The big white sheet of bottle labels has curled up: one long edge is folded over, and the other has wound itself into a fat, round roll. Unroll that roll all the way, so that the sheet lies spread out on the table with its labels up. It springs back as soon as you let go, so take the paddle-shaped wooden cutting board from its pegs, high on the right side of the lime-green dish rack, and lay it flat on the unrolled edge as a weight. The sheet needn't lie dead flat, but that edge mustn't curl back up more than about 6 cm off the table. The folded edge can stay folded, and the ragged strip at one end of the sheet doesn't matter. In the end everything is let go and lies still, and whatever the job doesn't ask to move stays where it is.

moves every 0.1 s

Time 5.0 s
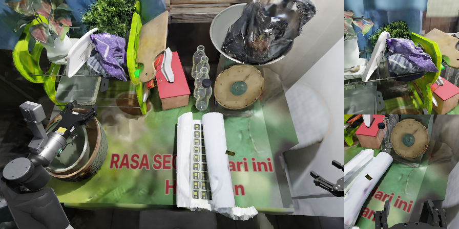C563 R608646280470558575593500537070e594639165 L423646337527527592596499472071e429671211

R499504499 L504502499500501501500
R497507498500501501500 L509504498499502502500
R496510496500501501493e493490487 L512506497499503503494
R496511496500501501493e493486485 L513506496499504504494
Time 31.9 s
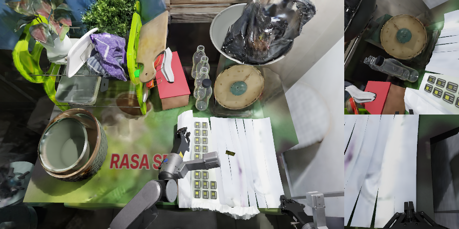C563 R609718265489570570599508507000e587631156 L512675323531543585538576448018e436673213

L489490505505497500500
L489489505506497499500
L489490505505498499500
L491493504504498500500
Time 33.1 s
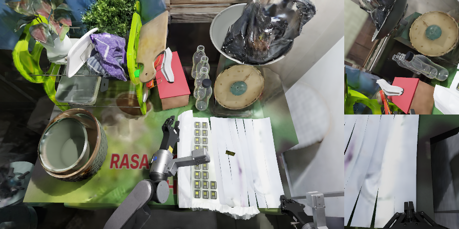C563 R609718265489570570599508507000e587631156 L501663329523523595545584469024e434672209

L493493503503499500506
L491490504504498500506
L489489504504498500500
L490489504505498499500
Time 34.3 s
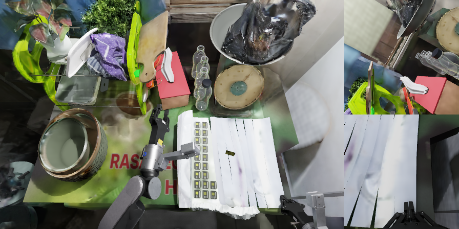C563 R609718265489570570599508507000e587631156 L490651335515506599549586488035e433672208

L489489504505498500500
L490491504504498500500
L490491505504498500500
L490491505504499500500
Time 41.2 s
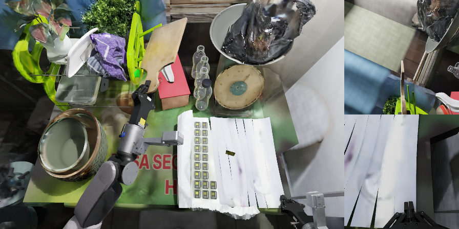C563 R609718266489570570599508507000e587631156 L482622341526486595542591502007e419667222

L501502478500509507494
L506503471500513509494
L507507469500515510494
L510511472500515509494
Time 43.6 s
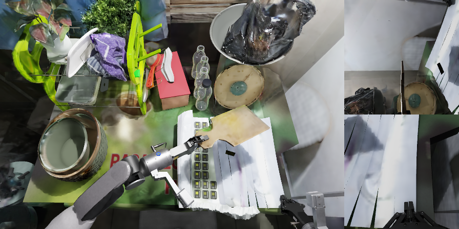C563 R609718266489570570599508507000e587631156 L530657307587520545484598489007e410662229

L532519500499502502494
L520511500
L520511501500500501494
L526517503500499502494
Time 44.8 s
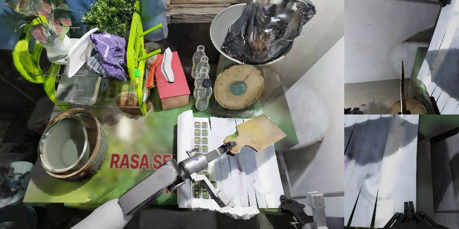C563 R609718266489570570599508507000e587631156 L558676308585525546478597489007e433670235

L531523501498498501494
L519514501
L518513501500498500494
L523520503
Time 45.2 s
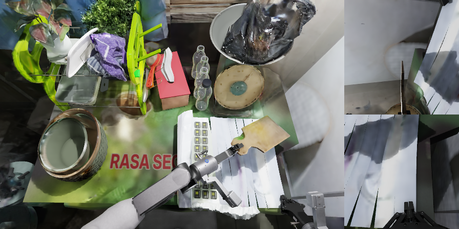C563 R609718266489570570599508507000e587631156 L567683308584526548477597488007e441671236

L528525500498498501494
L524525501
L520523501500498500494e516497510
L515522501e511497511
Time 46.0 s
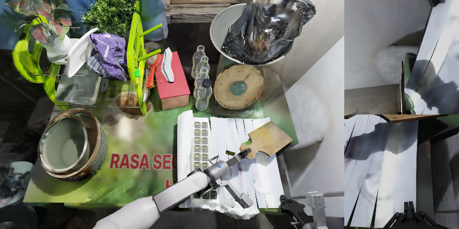C563 R609718266489570570599508507000e587631156 L578698308582527550477596486007e452670239

L505508500e502497509
L504507500e501496511
L503505501500499501494
L501507501
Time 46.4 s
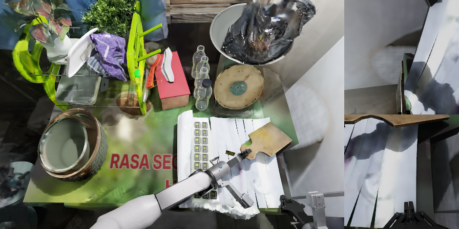C563 R609718266489570570599508507000e587631156 L579701309582528551476596486007e453669241

L502506499
L502507499
L502505499e499498507
L501503499e498498507
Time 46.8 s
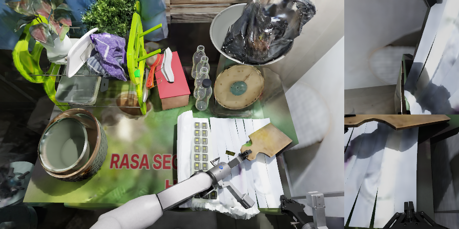C563 R609718266489570570599508507000e587631156 L580702308582527551477596485007e454669242

hold
L499502501
L499502501
L499502501
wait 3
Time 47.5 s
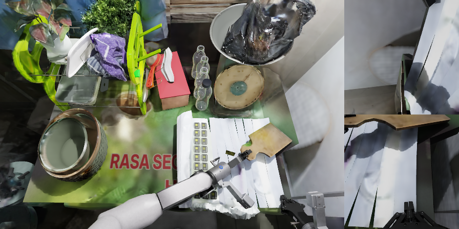C563 R609718266489570570599508507000e587631156 L580703308581528551476596485007e453669243

hold
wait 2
L500501500499500501514
L501503500499500502500
L503505501498501504521
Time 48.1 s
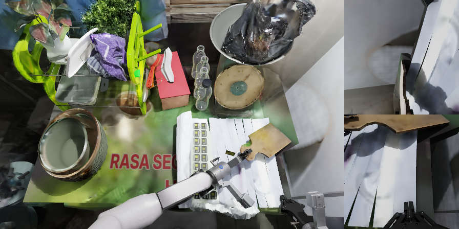C563 R609718266489570570599508507000e587631156 L580703309581529551475596485018e453669243

L504507501496501506512
L504507502495500507526
L504507501494500508521e505493516
L503506501493500510520e505490519
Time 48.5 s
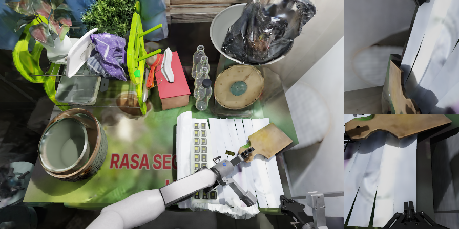C563 R609718266489570570599508507000e587631156 L581709309576544548463590476049e456667247

L502504500493501513510
L498500496494501510508
L494497493495501507500
L485498488497500504500
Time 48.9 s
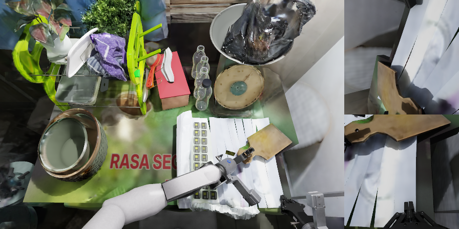C563 R609718266489570570599508507000e587631156 L579709307569558543451582470059e455665251

L479495486
L477486483500501500505e469501501
L477474483501501499505e468498503
L479461486502501498507
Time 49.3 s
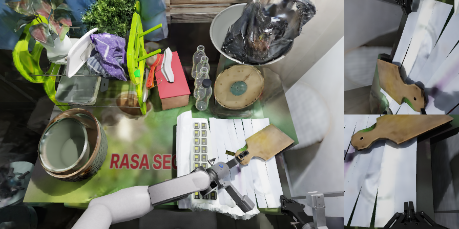C563 R609718266489570570599508507000e587631156 L569701302570557543451582470064e445665251

L481458485502500497505
L486466490502500498505
L490478493
L495490498
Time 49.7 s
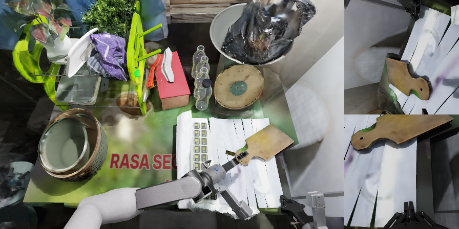C563 R609718266489570570599508507000e587631156 L564690298571555544453584471069e438664252

L498497500
hold
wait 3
R500497499
R500495499
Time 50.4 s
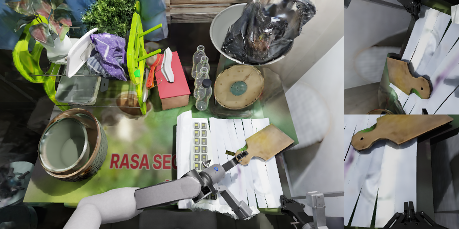C563 R609718266489570571599508507000e587631156 L564689298571555544453584472070e438664252

R500489498
R500485497
R500479496499500500514
R501477494499500500509
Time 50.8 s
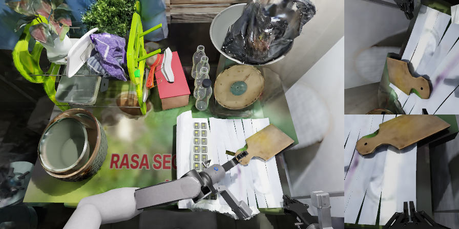C563 R609711265489570570599509507006e586627153 L564689298571555544453584471070e438664252

R502471492499500500532e486490489
R503468489499500500525e481490487
R505465489501501499540
R505466488500501499529
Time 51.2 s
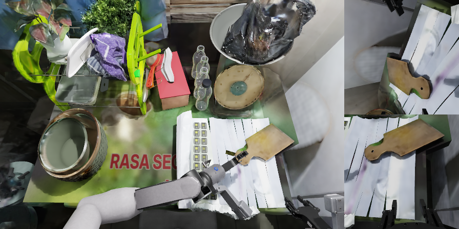C563 R610698262489570570599509507050e581623150 L564689298571555544453584471070e438664252

R504476490499500499527
R503484493500500499514e483507496
R501493495500500500507e484512498
R502495501
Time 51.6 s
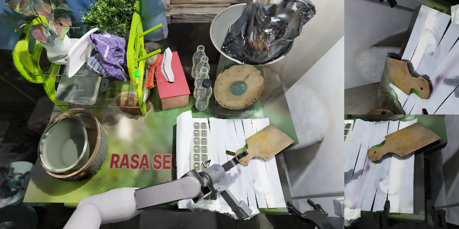C563 R611692259489571570599508507070e576622148 L564689298571555544453584471070e438664252

hold
hold
hold
hold
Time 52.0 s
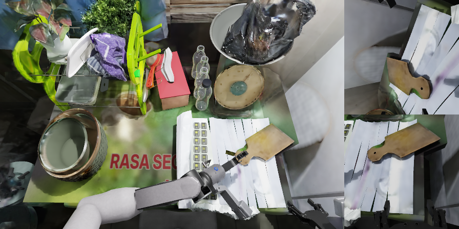C563 R611692259489570570599508507070e576623148 L564689298571555544453584471070e438664252

hold
hold
hold
hold
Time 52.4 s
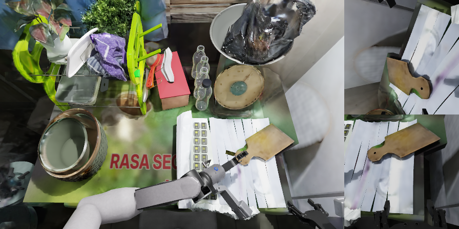C563 R611692259489570570599508507070e576623148 L564689298571555544453584471070e438664252

hold
hold
hold
hold
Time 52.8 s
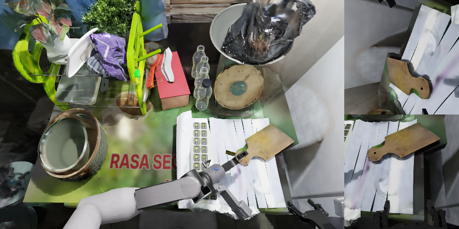C563 R611692259489570570599508507070e576623148 L564689298571555544453584471070e438664252

done
